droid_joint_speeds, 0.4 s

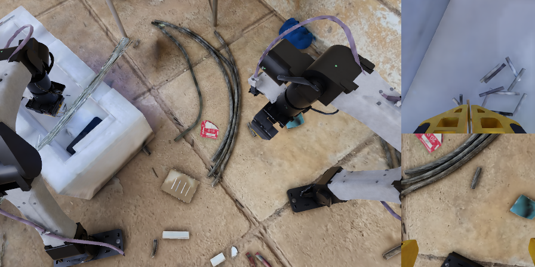R joints 32 78 79 -82 0 0, 210 -223 211, 14 9 -99, 53 -85 0, 94. L joints 0 127 112 -77 -16 -65, 424 399 101, -2 28 -96, 90 -40 -14, 2. Camera -3 -1 796, 33 -4 -94, -21 -98 -3

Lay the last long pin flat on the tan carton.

[0.00, 0.00, 0.00, 0.00, 0.00, 0.00, 0.00, -0.06, -0.33, 0.21, -0.25, 0.00, -0.06, 1.00]
